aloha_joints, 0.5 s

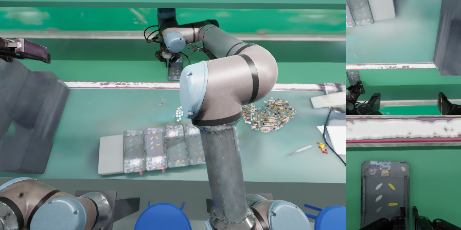R joints 106 -37 61 -114 -90 17, 732 36 5, 0 0 -100, 2 100 0, 13. L joints 71 -126 112 -102 -81 -14, 376 361 431, 47 0 -88, 3 100 2, 88. Camera 69 1 764, 42 1 -91, 1 -100 0
[1.245, -2.195, 1.949, -1.780, -1.414, -0.252, 1.00, 1.843, -0.641, 1.069, -1.989, -1.566, 0.305, 0.15]

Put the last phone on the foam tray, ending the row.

[1.245, -2.195, 1.949, -1.780, -1.414, -0.252, 1.00, 1.840, -0.628, 1.069, -1.998, -1.563, 0.303, 0.15]
